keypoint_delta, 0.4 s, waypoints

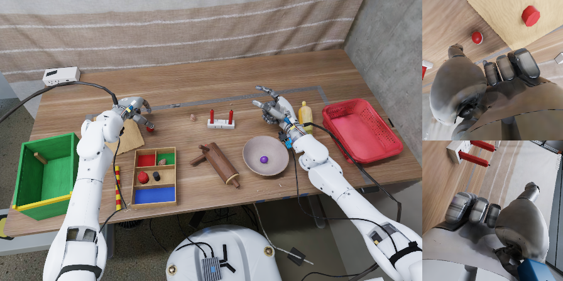R 155 686 620, -97 -6 25, -22 -35 -91, 95, tips -63 -111 233, -62 -224 231, -20 -142 134, 1 -143 131, 21 -149 124. L -237 781 598, 16 99 6, -34 -1 94, 62, tips -72 130 220, -73 206 220, -32 149 122, -11 150 120, 9 156 113. Camera 850, 0 84 54, 100 0 0

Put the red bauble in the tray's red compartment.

Rr500500500 L490550496503500492497500508t502504500i502495500l500500500
